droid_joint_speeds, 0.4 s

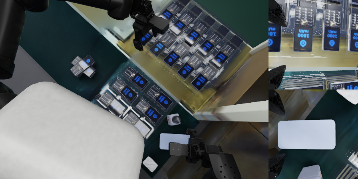R joints -68 -74 112 -122 24 16 54, 273 -308 28, 0 0 -100, 77 64 0, 92. L joints -83 43 -103 -85 34 33 -47, 503 166 105, 1 -33 -94, -100 -4 0, 92. Camera 183 -34 891, 13 12 -99, 69 -73 0

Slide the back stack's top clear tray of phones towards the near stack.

[-0.08, -0.13, -0.05, -0.16, -0.01, -0.02, 0.13, 0.00, 0.00, 0.00, 0.00, 0.00, 0.00, 0.00, 0.00, 0.00]
